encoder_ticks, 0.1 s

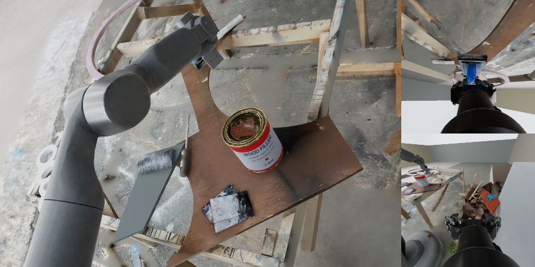R joints -124 38 109 93 42 -22 -74, 301 -564 144, 70 39 -59, 48 -88 -1, 101. L joints 137 74 -32 -36 -21 7 39, 776 596 103, 45 74 -51, -88 47 -9, 30. Camera 207 -182 706, 30 63 -71, 47 -75 -46
632,2476,3283,3106,2529,1794,1212,101,3604,2886,1681,1643,1809,2124,2487,30

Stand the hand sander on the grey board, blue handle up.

632,2476,3283,3106,2529,1794,1212,101,3558,2880,1650,1590,1854,2139,2508,0
